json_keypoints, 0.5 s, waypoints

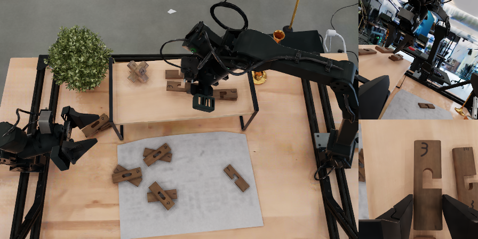R 165 -19 197, 7 46 -89, 100 -7 5, 28. L 35 226 226, 21 -97 16, -88 -11 46, 80. Camera -201 26 926, 35 -2 -94, -2 -100 1
{"right": {"points": [155.8, -74.0, 303.3, 140.8, -17.7, 195.7, 188.5, -21.1, 197.9]}, "left": {"points": [9.7, 341.8, 207.4, -9.3, 220.3, 249.5, 78.4, 231.6, 203.2]}}

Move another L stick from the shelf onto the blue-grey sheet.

{"right": {"points": [7.6, -98.9, 271.8, 16.6, -46.1, 163.9, 35.9, -52.0, 164.6]}, "left": {"points": [9.7, 341.8, 207.4, -9.2, 220.3, 249.5, 78.5, 231.7, 203.3]}}
